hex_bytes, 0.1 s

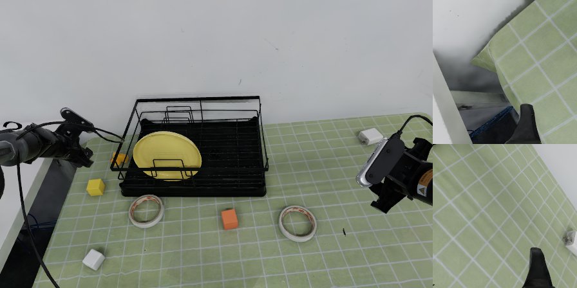R 290 440 332, -14 63 76, 57 -57 58, 46. L -418 544 506, -12 79 60, 79 44 -43, 53. Camera 651, -4 73 68, 100 6 0

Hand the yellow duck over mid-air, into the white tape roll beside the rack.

88A7BC8178258847498A37F084085F73B84A7B0775
